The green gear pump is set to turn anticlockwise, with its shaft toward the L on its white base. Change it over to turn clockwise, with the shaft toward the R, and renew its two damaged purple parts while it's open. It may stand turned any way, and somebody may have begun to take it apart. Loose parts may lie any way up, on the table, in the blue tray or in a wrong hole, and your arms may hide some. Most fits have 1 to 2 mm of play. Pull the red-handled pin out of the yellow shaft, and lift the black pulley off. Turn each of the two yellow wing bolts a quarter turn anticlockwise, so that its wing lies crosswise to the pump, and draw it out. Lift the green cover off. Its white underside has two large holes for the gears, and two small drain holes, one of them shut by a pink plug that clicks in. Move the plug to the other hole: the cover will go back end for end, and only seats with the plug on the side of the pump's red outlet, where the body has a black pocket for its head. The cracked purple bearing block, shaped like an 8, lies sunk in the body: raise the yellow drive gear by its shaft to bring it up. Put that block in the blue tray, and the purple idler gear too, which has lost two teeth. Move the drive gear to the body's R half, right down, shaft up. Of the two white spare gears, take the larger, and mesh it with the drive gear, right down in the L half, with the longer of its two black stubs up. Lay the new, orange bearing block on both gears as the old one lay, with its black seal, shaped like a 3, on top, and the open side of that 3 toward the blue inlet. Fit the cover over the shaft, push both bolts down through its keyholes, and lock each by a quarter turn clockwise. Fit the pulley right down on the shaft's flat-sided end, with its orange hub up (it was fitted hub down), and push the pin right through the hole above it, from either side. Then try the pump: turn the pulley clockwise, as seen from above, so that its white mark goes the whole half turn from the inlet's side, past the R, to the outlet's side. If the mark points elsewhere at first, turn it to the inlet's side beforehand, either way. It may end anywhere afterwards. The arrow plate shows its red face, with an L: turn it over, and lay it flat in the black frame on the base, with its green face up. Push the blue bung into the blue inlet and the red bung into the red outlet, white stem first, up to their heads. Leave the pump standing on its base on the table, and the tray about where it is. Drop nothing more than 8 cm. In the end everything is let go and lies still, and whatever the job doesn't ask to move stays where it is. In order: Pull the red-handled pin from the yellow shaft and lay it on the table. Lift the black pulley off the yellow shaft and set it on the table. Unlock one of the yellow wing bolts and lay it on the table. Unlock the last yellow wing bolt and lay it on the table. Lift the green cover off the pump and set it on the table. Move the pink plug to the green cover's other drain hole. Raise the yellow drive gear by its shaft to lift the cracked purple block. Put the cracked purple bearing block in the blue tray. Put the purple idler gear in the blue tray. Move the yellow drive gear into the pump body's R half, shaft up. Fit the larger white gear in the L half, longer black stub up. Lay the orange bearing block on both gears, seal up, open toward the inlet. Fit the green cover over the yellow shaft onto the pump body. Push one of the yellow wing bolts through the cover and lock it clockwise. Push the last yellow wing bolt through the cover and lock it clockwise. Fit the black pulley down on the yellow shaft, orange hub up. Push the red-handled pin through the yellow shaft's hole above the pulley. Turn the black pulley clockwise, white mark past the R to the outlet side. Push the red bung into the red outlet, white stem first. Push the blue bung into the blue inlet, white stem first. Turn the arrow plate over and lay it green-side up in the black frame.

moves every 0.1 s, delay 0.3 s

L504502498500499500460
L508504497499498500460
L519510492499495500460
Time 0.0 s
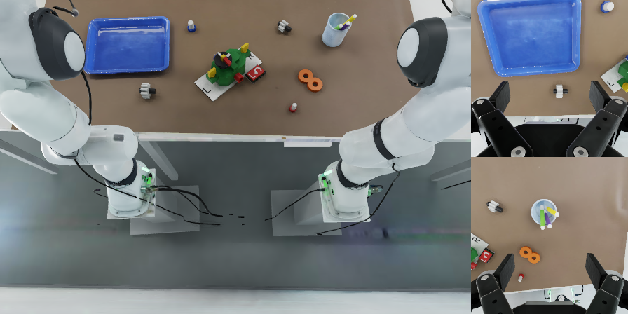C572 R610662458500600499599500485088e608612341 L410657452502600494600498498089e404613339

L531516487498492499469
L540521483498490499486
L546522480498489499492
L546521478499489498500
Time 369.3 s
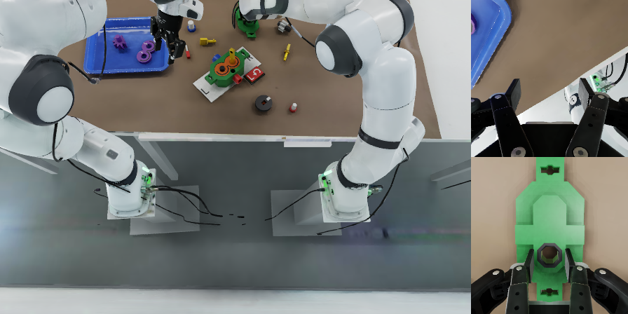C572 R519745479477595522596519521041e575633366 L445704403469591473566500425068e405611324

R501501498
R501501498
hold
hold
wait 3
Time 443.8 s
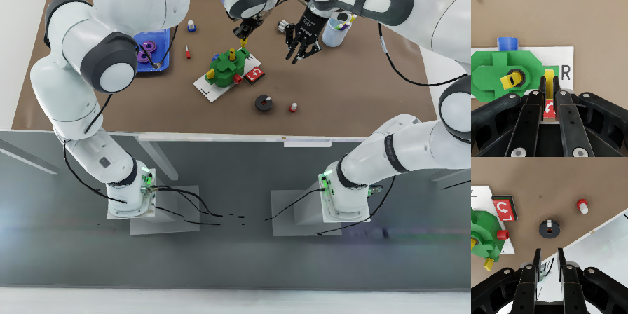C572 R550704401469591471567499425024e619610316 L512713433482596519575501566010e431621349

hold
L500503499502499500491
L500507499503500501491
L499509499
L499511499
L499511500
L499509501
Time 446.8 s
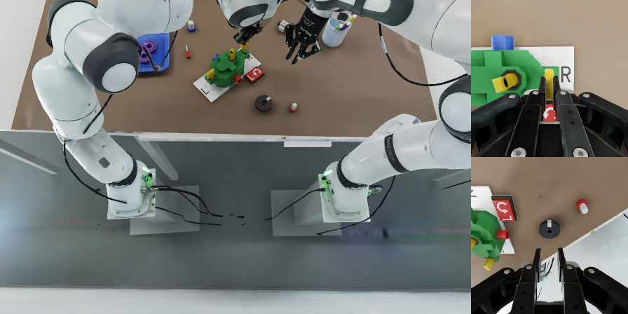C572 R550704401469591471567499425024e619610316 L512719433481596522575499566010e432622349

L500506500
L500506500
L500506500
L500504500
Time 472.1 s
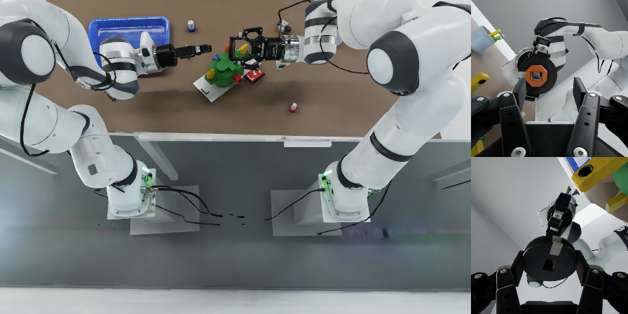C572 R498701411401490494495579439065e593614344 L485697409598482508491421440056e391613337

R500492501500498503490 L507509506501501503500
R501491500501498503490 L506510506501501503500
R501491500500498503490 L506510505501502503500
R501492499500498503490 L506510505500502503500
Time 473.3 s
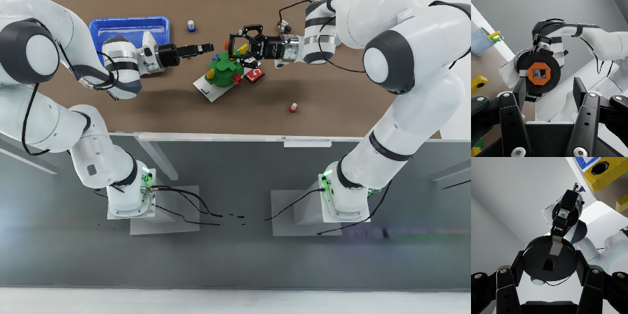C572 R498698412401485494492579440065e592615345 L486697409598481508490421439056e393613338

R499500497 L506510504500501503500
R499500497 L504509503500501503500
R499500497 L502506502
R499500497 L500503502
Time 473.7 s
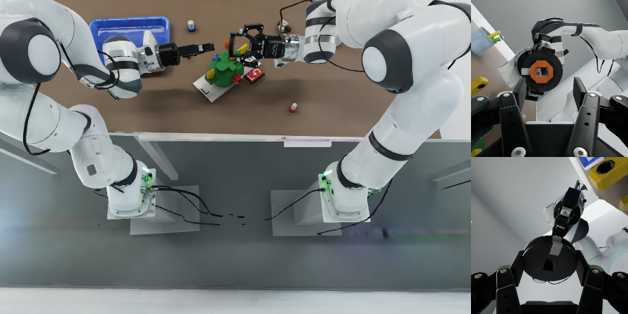C572 R498698412401484493491579440065e592615345 L487697410598483507491421439056e394613338

R499500497
R499500498
hold
hold
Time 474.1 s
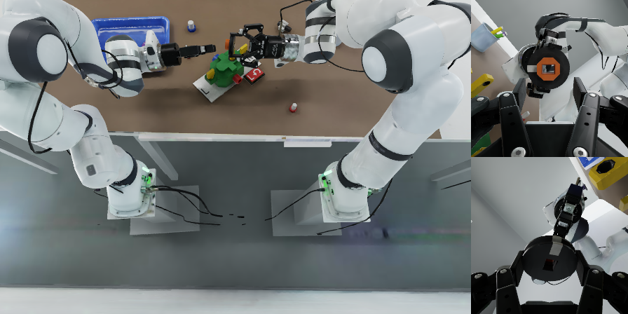C572 R498698412402484493491579439065e592615345 L488699410599485507492421439056e396613339

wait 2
L504498502
L509497503498499500500
L515496503
L519496502
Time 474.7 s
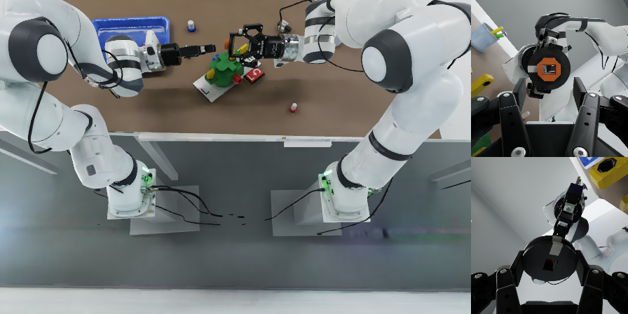C572 R498698412402484493491579440065e592615345 L488699411599485507492421439056e397613339

L519497501
L516497501
L513499502
L512499502
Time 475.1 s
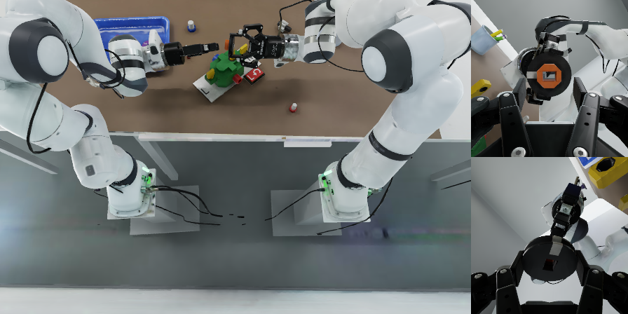C572 R498698411402484492492579440065e592615345 L492698411598484508492421439056e397613339

L512500502
L510500502
L509501502
L509501502
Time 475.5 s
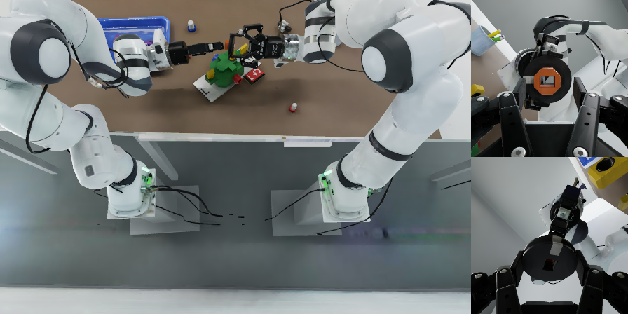C572 R498698411402484492492579440065e592615345 L494697411598484508492421439056e398613339

L508501502
L506501502
L504501502
L503501502
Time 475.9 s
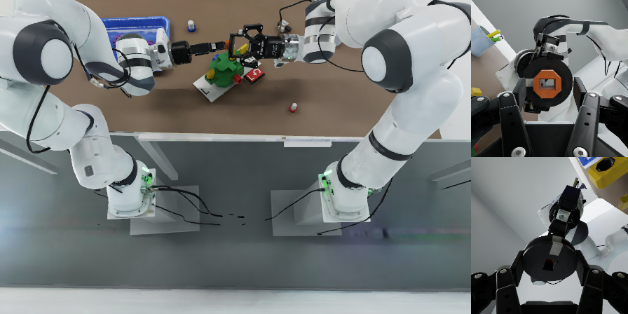C572 R498698411402484492492579440065e592615345 L497697411598484508492421439056e400613340

L503501501
L502501501
L502501501
L502501501
L502501501
L502501501
L502500501
hold
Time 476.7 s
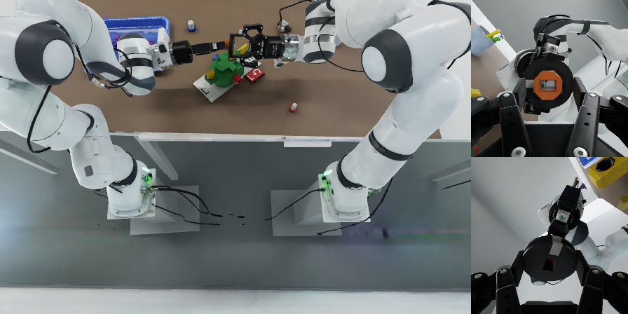C572 R498698411402484492492579440065e592615345 L497697411598484508492421439056e400613340

hold
hold
hold
hold
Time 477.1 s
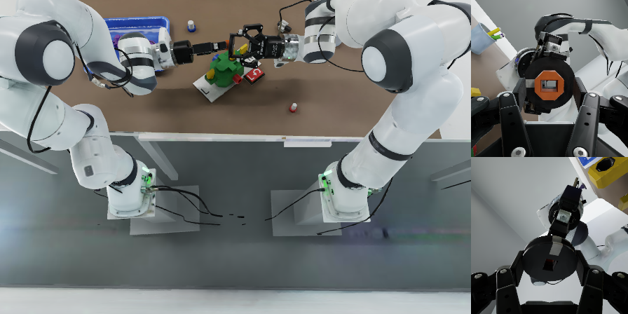C572 R498698411402484492492579440065e592615345 L498697412599485508492420440056e400613340

L499499501499500500460
L499499500500500500460
L499499500500500500460
L499499500500500500463
L499499500500500500468
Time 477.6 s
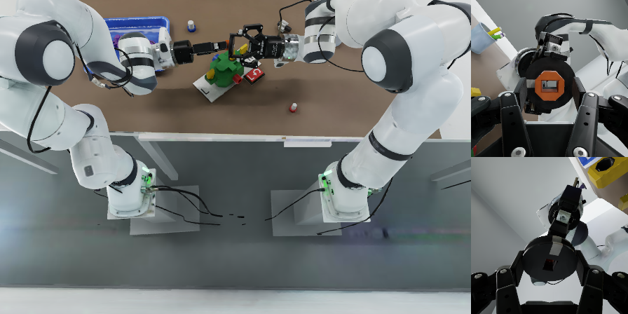C572 R498698411402484492492579439065e592615345 L498697412599485508493420440046e400613340

L499499500500500500468
L499499500500500500468
hold
hold
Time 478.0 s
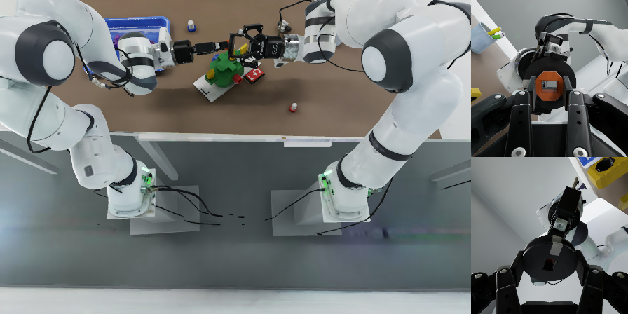C572 R498698411402484492492579439065e592615345 L498697412599485508493420440032e400613340

hold
hold
hold
hold
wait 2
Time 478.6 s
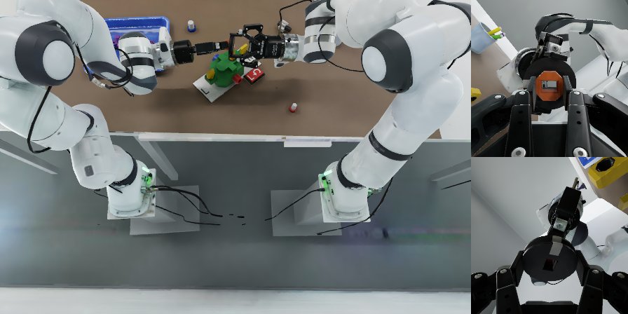C572 R498698411402484492492579439065e592615345 L498697412599485508493420440032e400613340

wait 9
R500500499500500500514
R500500499500500500513
R500500499500500500513
R500500499500500500511
L500498497
L501498496
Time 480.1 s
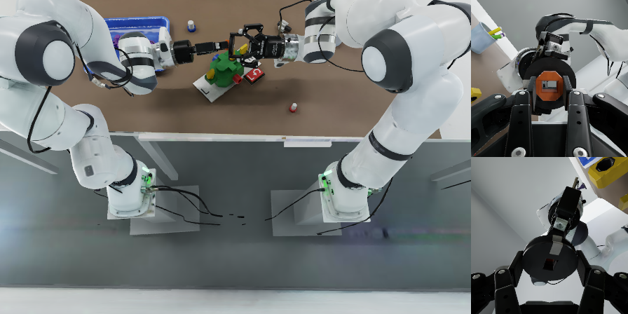C572 R498698411402484492492579439078e592615345 L498698412599486508493420441032e400613340

L502498496
L502498496
L502498496
L502498496
L502498496
L502498496
L501498496
L501498497
L501498497
L501498498
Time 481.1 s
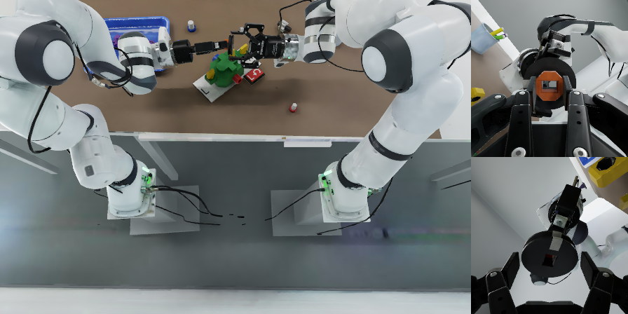C572 R498698411402484492492579439078e592615345 L498698412599486508493420441032e400613340

L501498498
L500498498
L500499498
L500499498
L500499498
L500499498
L500499498
L500499498
L500499498
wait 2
R504501501
R509501501
R519502502
R529503504
R541503508501501497500
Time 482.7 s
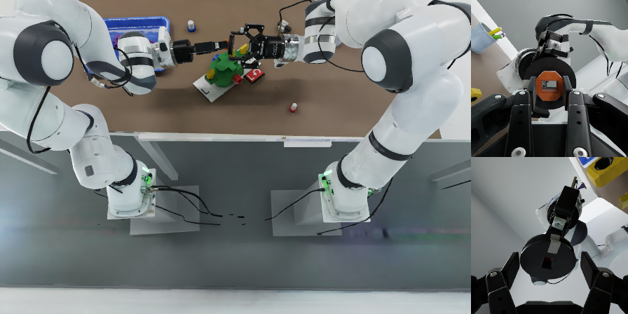C572 R498698411402484492493579439078e592615345 L498697412599485508493420440032e400613339

R549502510501501494500
R541497509501502495500
R535493511501502490500 L500500501500501500490
R529493511501502484500 L500500501499503501490
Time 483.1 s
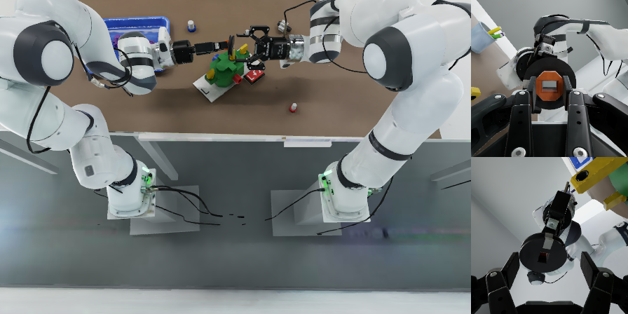C572 R506702412401490490497580440078e594615345 L498697412599485507493420441032e400613339

R527493512502501479500 L501501502497507504490
R528489514502502477500 L501501504495511506490
R529488517502502477500 L500500509493514510490
R528489518502502477500 L500502512491517513490
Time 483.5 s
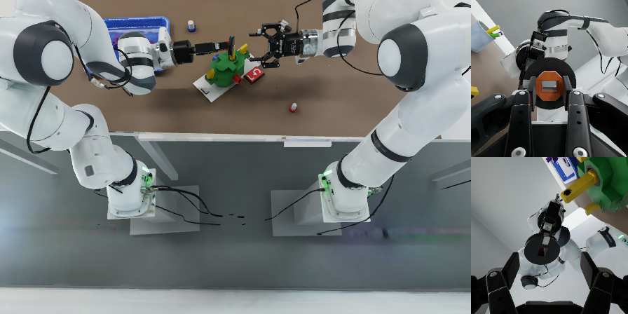C572 R515704414400503491508580441078e600613342 L498697410599486506492420441032e400613339

R527491518502502477500 L501505514491518517490
R525494518502501476500 L502509516491518520490
R524496517502501476500 L503513516491517523490
R523497517502501475500 L505517517492516525490
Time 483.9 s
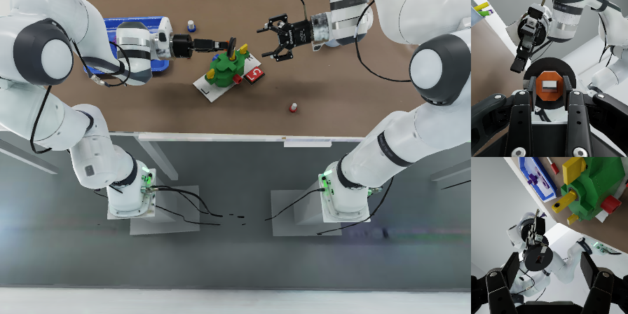C572 R523704418405529491528577443078e611610333 L498695409599492490488416447032e400613340

R523497517502502475500 L506520516493515527490
R523497517502502475500 L507521516494514529490
R524498517502502476500 L508521515495513530490
R524499516501502476500 L509520514496512531490
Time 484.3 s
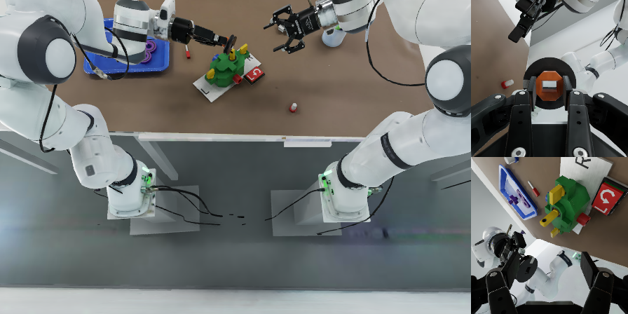C572 R533704423418557493551566445078e616610327 L497693411595511470496410456032e401613340

R525500516501502476500 L509520514497510531490
R525500516501502476500 L510520514498508532490
R522500514501502478500 L510520514500506532490
R519501513500502481500 L510520514502505533490
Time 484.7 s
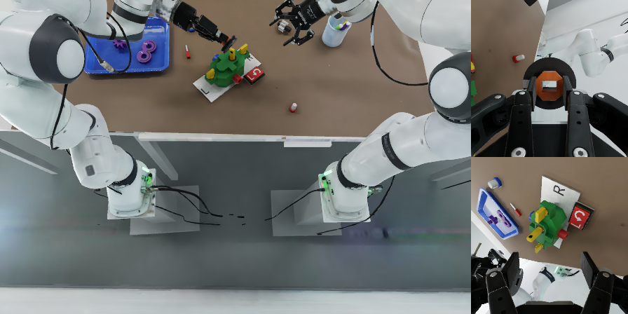C572 R539704427434575495565554447078e616610324 L497693412586530459511410458032e405613341

R514503509499502486500 L510519514504503532490
R510504507498502490500 L510518514506501532490
R507505504497501493500 L510518513508499531490
R505505503496501496500 L510517512509498531490
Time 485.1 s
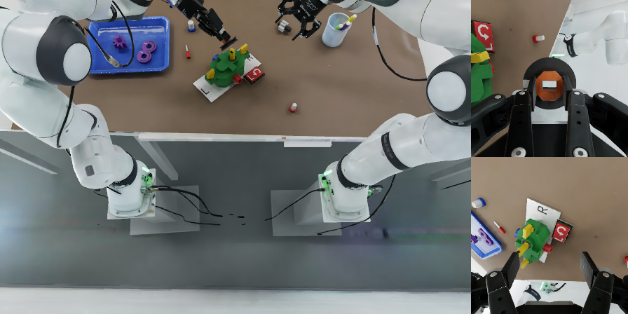C572 R546703430452587498575541448078e615609323 L498694414571553454532417454032e408614341

R503505502496501497500 L510515511511496529490
R503506502496501497500 L509512510512495527490
R503506502496501497500 L508510508514493525490
R502506502496501497500 L507508506516492523490
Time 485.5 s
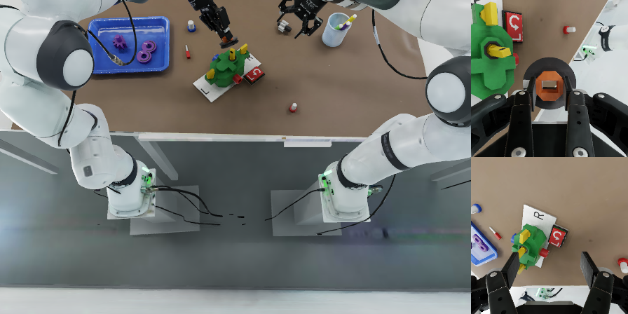C572 R547703431456590499577537448078e614609323 L498696417552575460554435447032e410614341

R502505502496501498500 L506507504518491520490
R502505502496501498500 L506506502519491518490
R502505502496501498500 L505508500520491515490
R502505502496501498500 L504510498520490513490
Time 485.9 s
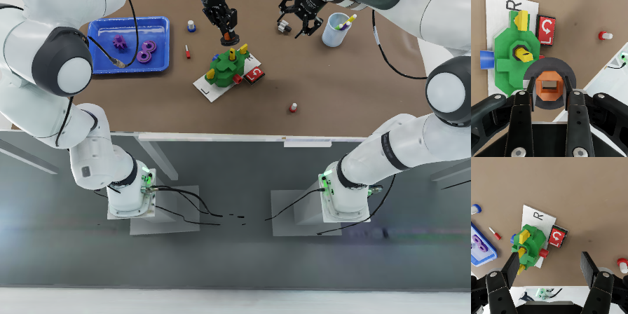C572 R548703431456590500577537448078e614609323 L500697421532592477570460441032e410613339

R502505502496501498500 L503512497520490510490
R501505502496501498500 L502513497520491508490
R500504502497501498500 L501519495514493505490
R499503501 L499524494508495503490
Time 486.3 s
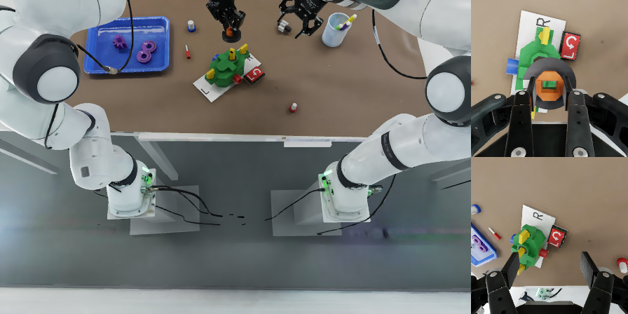C572 R548703431457590499577536448078e614609324 L502696424518598505581488442032e406612336

L496526496504497503490
L494526498502497503490
L495523498501497503490
L496522498501497503490
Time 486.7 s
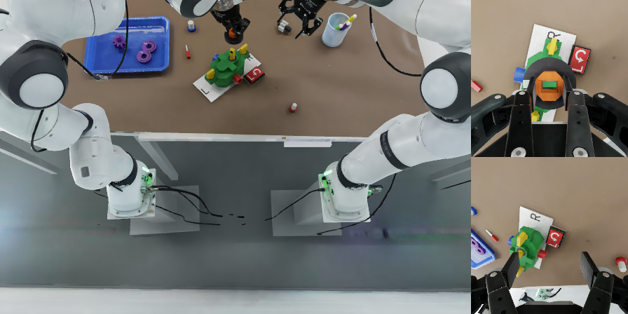C572 R548705432458591497577534446078e612609325 L503699423516597519583497444032e404612334

L496521498500498503490
L497522498500498503490
L497520499500498503490
L497518499500498503490
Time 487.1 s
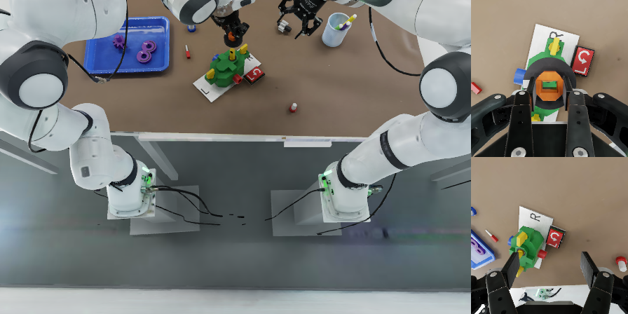C572 R548705432458591497577534446078e612609325 L503702423516597520583498445032e404612334

L497516499500498503490
L497515500500498504490
L497515500499498504490
L497514500499498504490
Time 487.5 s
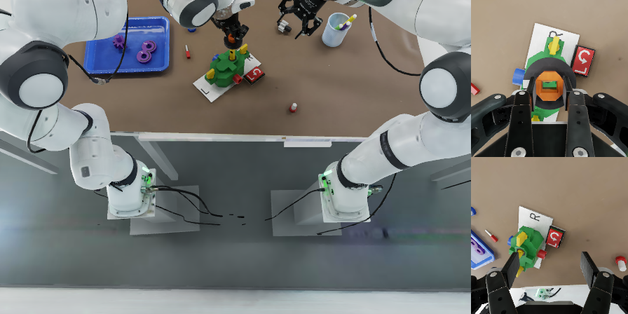C572 R548705432458591496577533446078e612609325 L503703423516597520583498445032e404612334

L497514500499497504490
L497514500499497504490
L497514500499498504490
L497514499499498504490
L497514499499498504490
L497514499499498504490
L497514499499498504490
L497514500499498504490
L497514500499498503490
L498511501500498503490
L499509503500498503490
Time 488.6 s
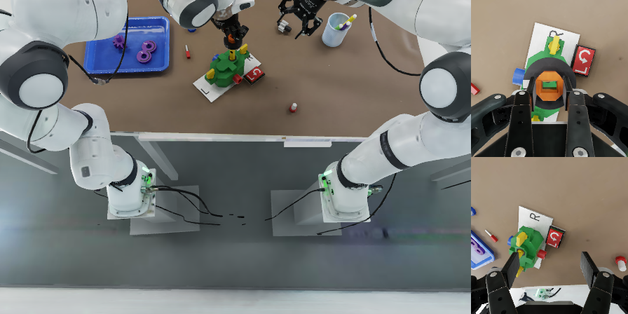C572 R548705432458591496577533446078e612609325 L502704423516597520583498445032e404612334

L500508503500498502490
L501508503
L501508503
L501508503
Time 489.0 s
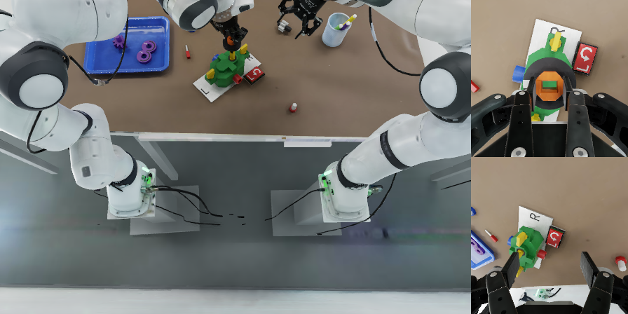C572 R548705432458591496577533446078e612609325 L502705422515597520584498445032e404612334

L501508503
L501508503
L501507503
L501505503
L502502503
L502499503
L502497503
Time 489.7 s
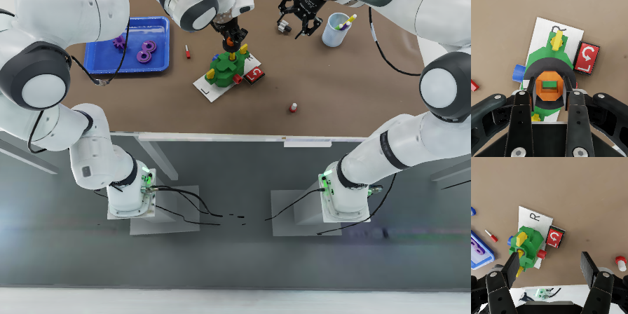C572 R548705432458591496577533446078e612609325 L501706422514597520584499446032e405612334

L502497503
L502497503
L501497503
L501498502
L501498502
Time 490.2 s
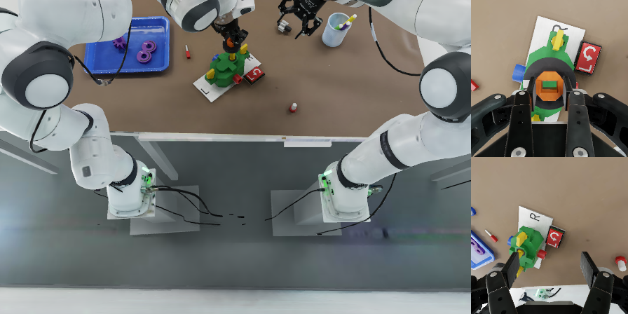C572 R548705432458591496577533446078e612609325 L502707423513597520584500446032e406612334

L501498502
L501498502
L501498502
L501499501
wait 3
L501504500
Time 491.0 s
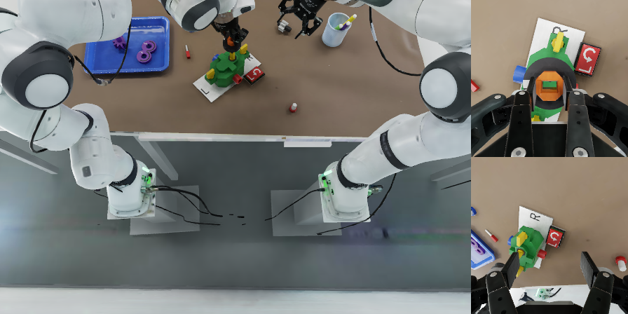C572 R548704432458591497577533446078e612609325 L502707423513597520585500447032e406612334

L501507501
L501507500
L500509500
L500509499
L499510499501500499490
L499509498
L498510497
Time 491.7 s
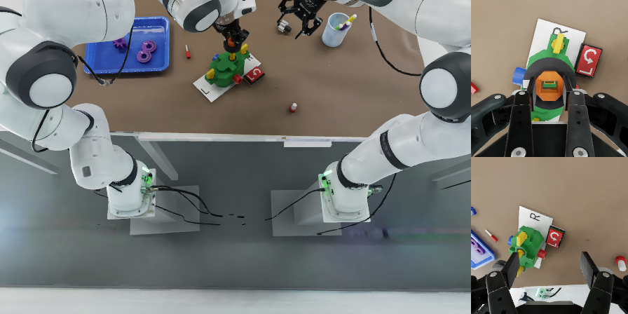C572 R548704432458591497577533446078e612609325 L502709424513597521584500446032e407612334

L497509496
L497507496
L497505496
L498503496
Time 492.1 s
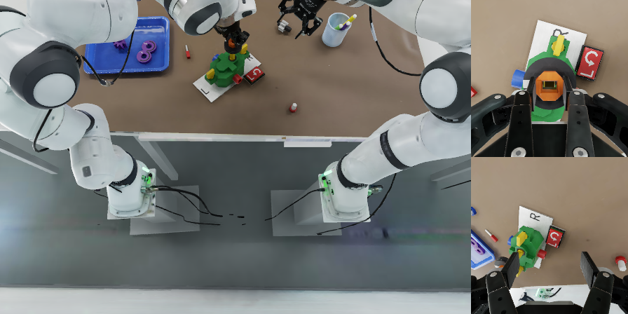C572 R548704432458591497577533446078e612609325 L503711424513597522584501446032e408612335

L498502496
L498502497
L498501497
L498501497
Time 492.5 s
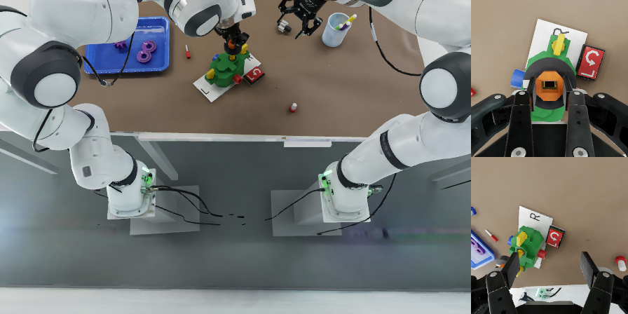C572 R548704432458591497577533446078e612609325 L503712424513597522584501446032e408612335

L498501497
L498501497
L498501497
L498500497
L498499498
L499498498
L499498498
L499498498
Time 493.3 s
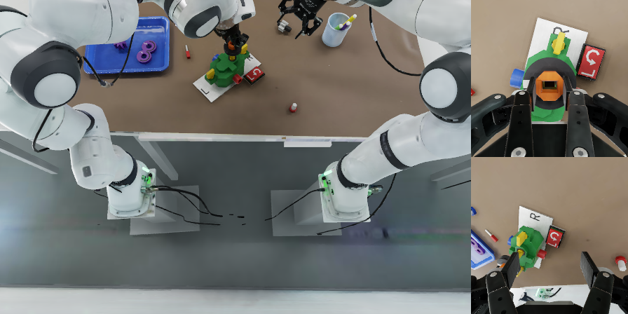C572 R548704432458591497577533446078e612609325 L502712424513597522585500447032e408612335

L499498498
L499498498
L499498498
L499498498
L499498498
L499498498
L498498498
L497498497
L497498497
L498498497
L499498498
L499498499
L499498499
L499498499
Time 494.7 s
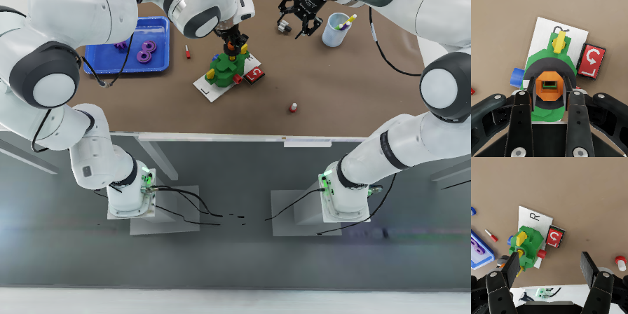C572 R548704432458591496577533446078e612609325 L502712423513597521585500447032e408612335

L500498499
L500498499
L500498499
L499499499
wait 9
L501502500
L501504500
L501505501
L501506501
L501507501
L501508502
L501508501
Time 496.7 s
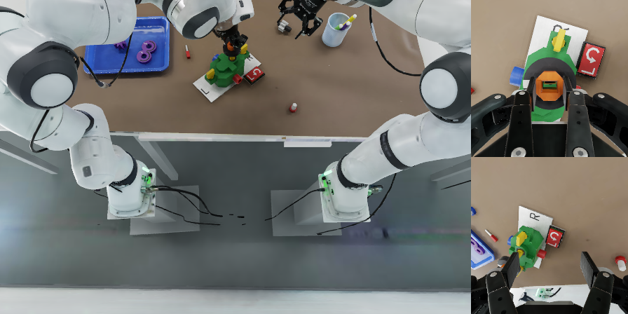C572 R548704432458591496577533446078e612609325 L502713423514597521585500447032e407612334

L501508501
L501507501
L501506501
L501506501
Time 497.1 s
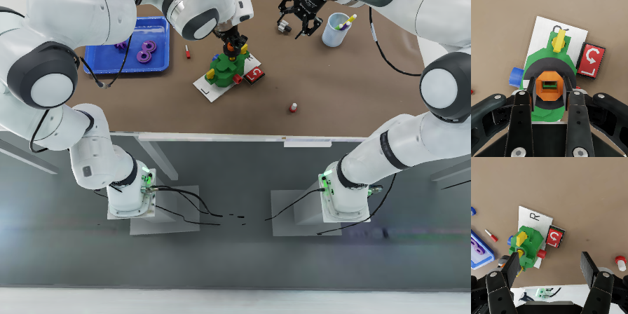C572 R548704432458591496577533446078e612609325 L502713423514597522584499447032e407612334

L501506501
L501506501
L501506501
L501506501
L501506501
L501505502
L501504502
L502503502
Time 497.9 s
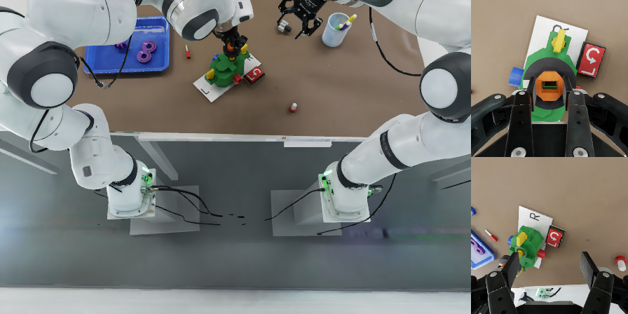C572 R548704432458591496577533446078e612609325 L502714423514597522584499446032e407612334

L502501502
L502500502
L502499502
L502499502
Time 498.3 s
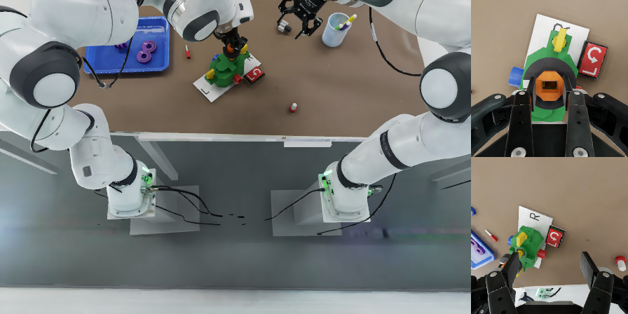C572 R548704432458591496577533446078e612609325 L502715423514597521584500446032e408612335

L502499502
L502499502
L502499502
L502499502
L502499501
L502499501
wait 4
